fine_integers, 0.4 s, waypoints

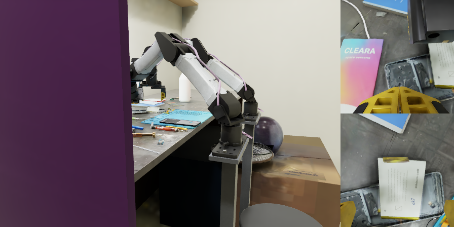R 493 -175 68, 10 -22 -97, -90 -44 1, 91. L 538 -75 62, 35 -73 -59, -90 -43 0, 0. Camera -134 961 250, 41 -89 -20, -91 -42 -1
49345,-17547,6772,25400,-15826,3044,9095,53766,-7502,6227,20595,-12984,10543,0

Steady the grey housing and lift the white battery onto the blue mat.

49318,-17801,6690,25285,-15860,3056,9154,53660,-7603,5758,20515,-13034,10437,0
